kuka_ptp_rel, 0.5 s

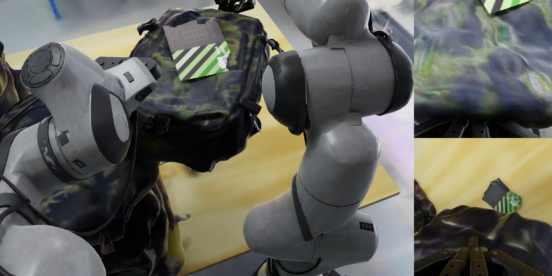R joints -51 4 11 -97 22 102 16, 518 -559 566, 27 25 -93, -82 -44 -36, 0. L joints -39 -18 -4 -124 -24 125 26, 354 -174 574, 3 -47 -88, -86 -46 21, 0. Camera -77 119 1252, 41 -43 -81, -72 -69 0

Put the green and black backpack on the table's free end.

R: PTP_REL {A1 -3.00, A2 0.05, A3 -2.67, A4 -4.63, A5 0.36, A6 3.52, A7 -3.59}
R: GRIP(0.2)
L: PTP_REL {A1 -1.84, A2 5.53, A3 -1.65, A4 1.15, A5 -1.93, A6 3.82, A7 3.49}
L: GRIP(0.1)
